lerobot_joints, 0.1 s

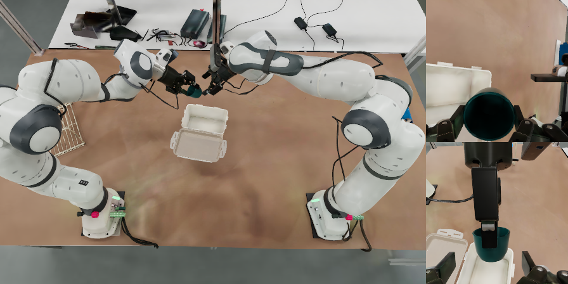R joints 37 14 9 -106 52 142 -82, 449 59 323, -2 70 -71, 100 2 -1, 87. L joints -13 -1 -23 -129 -61 139 10, 448 106 291, 2 -71 -70, 2 -70 71, 66. Camera -246 16 1182, 44 0 -90, 1 -100 1
{"right_j1.pos": 37.4, "right_j2.pos": 14.3, "right_j3.pos": 8.5, "right_j4.pos": -106.5, "right_j5.pos": 52.1, "right_j6.pos": 141.6, "right_j7.pos": -82.1, "right_grip.pos": 100, "left_j1.pos": -12.5, "left_j2.pos": -1.1, "left_j3.pos": -22.9, "left_j4.pos": -129.5, "left_j5.pos": -61.4, "left_j6.pos": 138.8, "left_j7.pos": 9.8, "left_grip.pos": 75}

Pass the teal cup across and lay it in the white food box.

{"right_j1.pos": 38.4, "right_j2.pos": 18.1, "right_j3.pos": 9.4, "right_j4.pos": -104.1, "right_j5.pos": 52.4, "right_j6.pos": 144.0, "right_j7.pos": -82.1, "right_grip.pos": 100, "left_j1.pos": -12.5, "left_j2.pos": -1.1, "left_j3.pos": -22.9, "left_j4.pos": -129.5, "left_j5.pos": -61.4, "left_j6.pos": 138.8, "left_j7.pos": 9.8, "left_grip.pos": 30}
